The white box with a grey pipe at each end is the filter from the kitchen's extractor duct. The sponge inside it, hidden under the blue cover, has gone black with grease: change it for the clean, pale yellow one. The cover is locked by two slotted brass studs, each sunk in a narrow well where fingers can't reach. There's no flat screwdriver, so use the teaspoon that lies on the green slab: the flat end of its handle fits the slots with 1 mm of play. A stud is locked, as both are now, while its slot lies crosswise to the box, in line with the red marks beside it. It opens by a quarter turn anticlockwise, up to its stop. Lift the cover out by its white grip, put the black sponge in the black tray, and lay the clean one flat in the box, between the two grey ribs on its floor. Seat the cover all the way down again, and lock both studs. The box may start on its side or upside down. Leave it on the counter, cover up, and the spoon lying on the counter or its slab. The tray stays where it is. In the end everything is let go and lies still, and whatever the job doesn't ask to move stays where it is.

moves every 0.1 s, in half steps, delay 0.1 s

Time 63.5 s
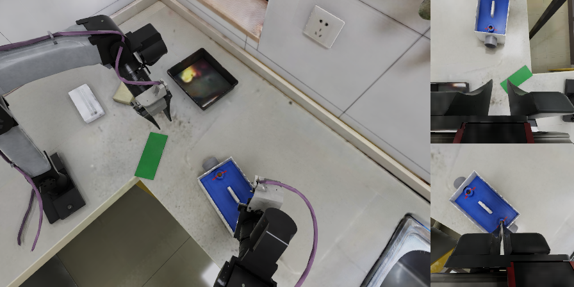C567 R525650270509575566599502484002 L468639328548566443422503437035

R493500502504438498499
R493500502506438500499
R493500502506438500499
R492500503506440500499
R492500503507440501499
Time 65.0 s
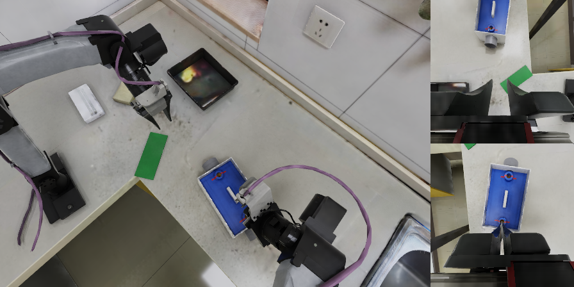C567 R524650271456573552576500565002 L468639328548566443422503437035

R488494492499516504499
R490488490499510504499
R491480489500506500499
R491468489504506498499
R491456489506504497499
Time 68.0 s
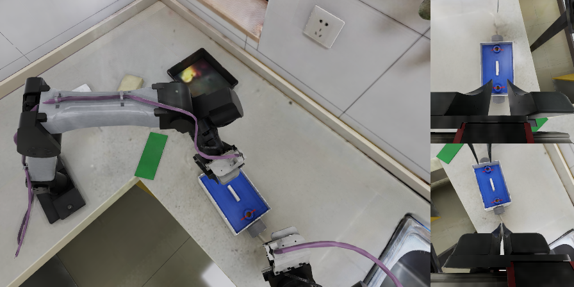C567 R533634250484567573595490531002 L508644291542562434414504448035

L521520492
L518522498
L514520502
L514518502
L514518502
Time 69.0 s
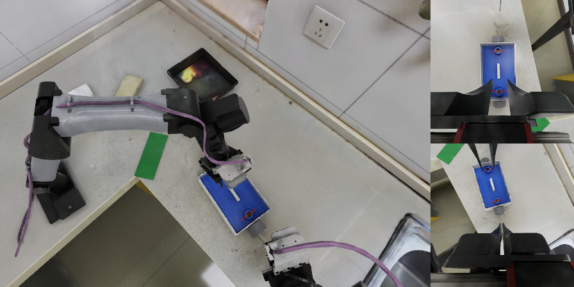C567 R533634250484567573595490531002 L511647290542563434415502448035

hold
hold
L512518487499500499496
L524534478499498499500
L515542476
L501556479497496511500
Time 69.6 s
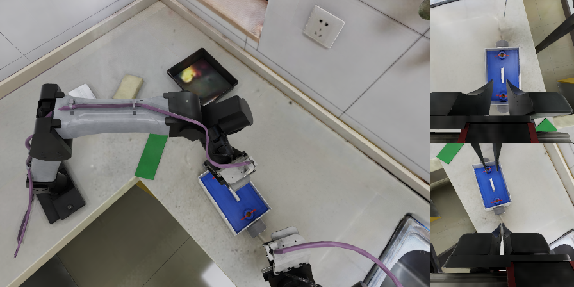C567 R533634250484567573595490531002 L516648287545560434415507448032

L497558486499496513500
L496556490500494511500
L493552490500496511500
L489548495499496510500
L487544496499498510500
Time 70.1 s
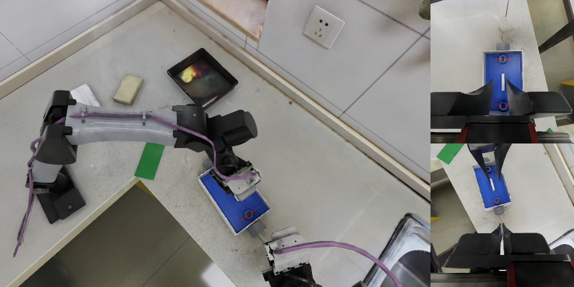C567 R533634250484567573595490531002 L518653284546560435416507447032

L486546498499498510500
L486544498499500510500
L486546498499500510500
L486542498499500510500
L484536496499500510500
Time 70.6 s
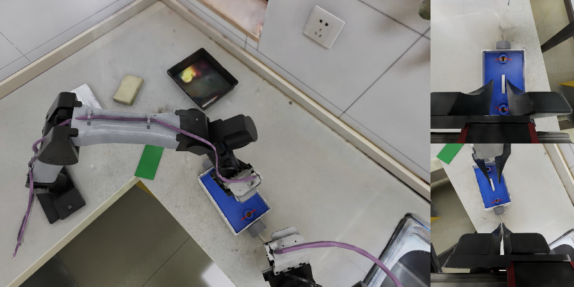C567 R533634250484567573595490531002 L518657284546561435416506446032

L484530496500500508500
L484526496500500508500
L484526499500500508500
L483526500500498508500
L486522500499498507500
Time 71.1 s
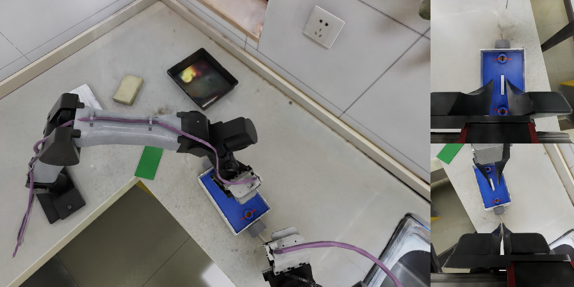C567 R533634250484567573595490531002 L517659284544562435416504446032

L493512502
hold
hold
hold
L501498501500500500469
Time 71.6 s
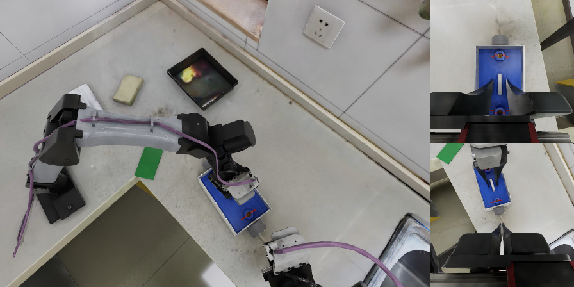C567 R533634250484567573595490531002 L516661284544562435416502446032

L500498500500500500469
L501498501500500500487
L501498501500500500493
L501498501500500500493
L501498501500500500493
L501490501500500497493
L501482501
L501470501501500493493
L504458501501500490493
L504442501501500487493
L504426501502500483493
L504404501502500477493
L504380501504500473493
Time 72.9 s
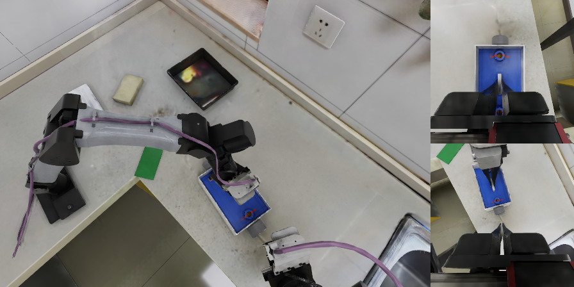C567 R533634250484567573595490531002 L516660284544562436416503446008

L500356500502502469493
L499344499502502466493
L506372528501492473493
L514404558500482480493
L519430576498474487493
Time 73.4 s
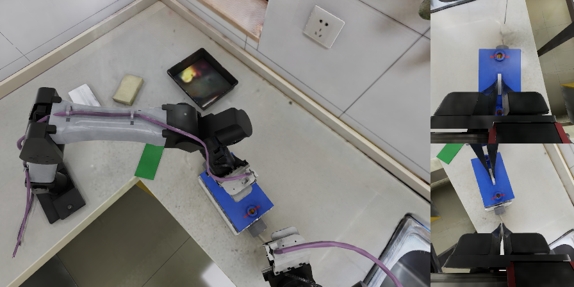C567 R533634250484567573595490531002 L516647285550559437418510444008

L525438598498468490493
L529442603498466493493
L529444588498470493493
L526462586497470497493
L525480587496468502493
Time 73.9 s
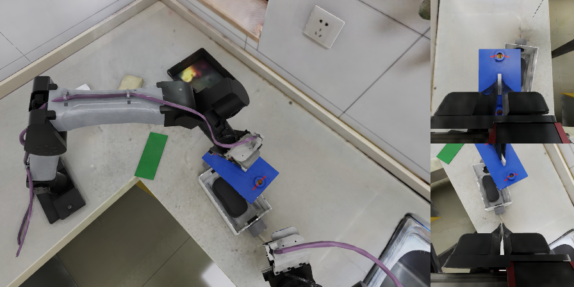C567 R533634250484567573595490531002 L520643303562559448431510429008

L523484586496470502493
L523480591496468502493
L524474594497468500493
L525470587499470499493
L523478589499468499493
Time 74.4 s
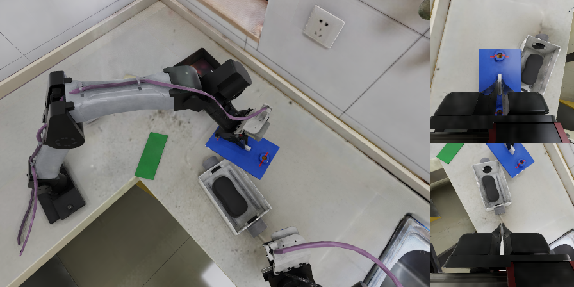C567 R533634250484567573595490531002 L524646319567562459446503416008

L523486591499468499493
L519488573499474499493
L513512551500482497493
L508532530501490496493
L505540515501496496493
